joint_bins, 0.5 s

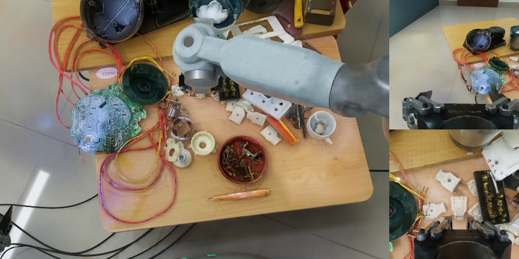R joints 7 72 -68 66 146 -21 62, 527 -61 13, 10 -2 -100, -19 -98 0, 23. L joints 108 -78 -74 -135 -15 34 41, 300 347 249, 79 -18 -59, -25 -97 -4, 104. Camera 132 8 1073, 28 -4 -96, -14 -99 0

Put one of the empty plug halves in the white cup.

146 112 137 160 147 126 154 26 128 128 128 128 128 128 128 255
